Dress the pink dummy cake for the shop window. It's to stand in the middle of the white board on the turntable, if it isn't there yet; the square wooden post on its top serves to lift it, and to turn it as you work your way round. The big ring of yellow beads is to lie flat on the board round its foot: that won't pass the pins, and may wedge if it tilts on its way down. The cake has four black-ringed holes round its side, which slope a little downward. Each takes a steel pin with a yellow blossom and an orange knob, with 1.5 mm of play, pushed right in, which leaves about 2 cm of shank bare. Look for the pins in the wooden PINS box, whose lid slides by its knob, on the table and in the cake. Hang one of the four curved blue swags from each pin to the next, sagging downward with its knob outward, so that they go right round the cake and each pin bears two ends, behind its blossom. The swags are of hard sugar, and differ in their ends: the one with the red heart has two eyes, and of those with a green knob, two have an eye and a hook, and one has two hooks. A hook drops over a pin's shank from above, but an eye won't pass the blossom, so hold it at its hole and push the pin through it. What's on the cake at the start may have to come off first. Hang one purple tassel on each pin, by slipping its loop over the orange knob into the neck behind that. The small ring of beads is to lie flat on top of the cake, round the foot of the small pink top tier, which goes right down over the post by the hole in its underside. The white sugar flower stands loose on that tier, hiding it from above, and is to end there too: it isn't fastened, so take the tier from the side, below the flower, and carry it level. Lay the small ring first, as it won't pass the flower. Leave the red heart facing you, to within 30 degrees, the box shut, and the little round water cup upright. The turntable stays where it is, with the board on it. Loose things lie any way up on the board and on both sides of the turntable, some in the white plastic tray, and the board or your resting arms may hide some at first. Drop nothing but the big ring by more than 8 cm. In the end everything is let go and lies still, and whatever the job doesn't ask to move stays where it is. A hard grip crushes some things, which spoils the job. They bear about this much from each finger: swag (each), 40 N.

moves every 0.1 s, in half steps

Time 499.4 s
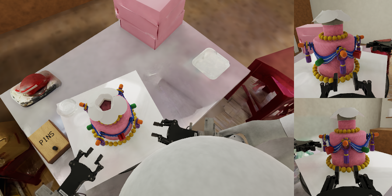C566 R507660296402487518518501598030e632619294 L461659277554503584584500446032e412602168

L476492463
L478478455
L479462442
L484474465
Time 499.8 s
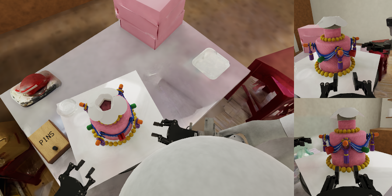C566 R507660296402487518518501598030e632619294 L458655268554504584584499446032e419595160

L493492492
hold
hold
hold
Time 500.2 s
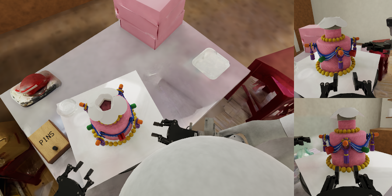C566 R507660296402487518518501598030e632619294 L457654267554504584584500446032e420594159

hold
hold
hold
hold
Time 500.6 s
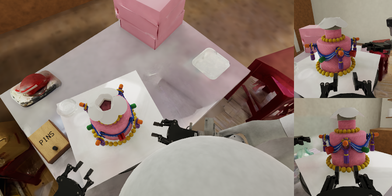C566 R507660296402487518518501598030e632619294 L457654267554504584584500446032e420594159

hold
hold
hold
hold
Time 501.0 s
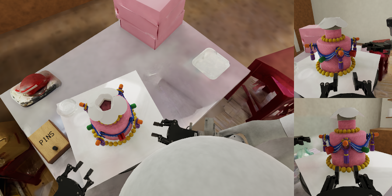C566 R507660296402487518518501598030e632619294 L457654267554504584584500446032e420594159

done
